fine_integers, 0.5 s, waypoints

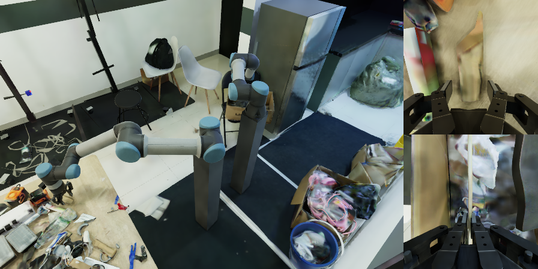R 531 -830 -124, -26 -17 -95, -55 83 1, 5. L 451 1013 32, 0 0 -100, 38 -93 0, 52. Camera -627 962 1265, 50 -51 -70, -72 -69 0
53077,-83006,-12362,8171,-27160,1204,456,45109,101321,3171,-30803,-6061,26,5221

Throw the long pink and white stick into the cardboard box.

53119,-83063,-22729,8261,-27128,1188,0,45138,101285,2139,-30827,-5928,28,5178
